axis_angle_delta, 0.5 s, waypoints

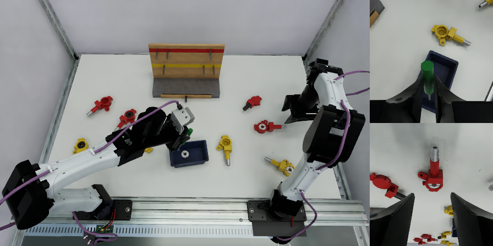R 337 -376 108, 3 -4 -100, -100 -1 -3, 54. L 214 13 174, 44 -77 -47, -87 -50 1, 15. Camera -174 16 938, 50 0 -87, 1 -100 0

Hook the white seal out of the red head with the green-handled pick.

right position: -0.4 0.8 -0.4; rotation: 0.91 0.36 -0.18 3.4; gripper: 5.4
left gripper: 0.0
